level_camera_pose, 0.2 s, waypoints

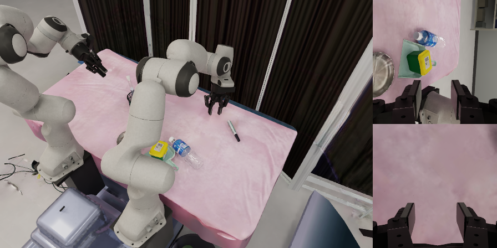R 146 1045 978, -11 91 -41, -94 -23 -27, 42. L -389 838 1039, 73 50 -46, 43 -86 -27, 30. Camera 1160, 0 76 65, 100 0 0
R537761495489591459406477473042 L403710510573550454543414473030

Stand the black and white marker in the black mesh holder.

R554763501506591459403496475042
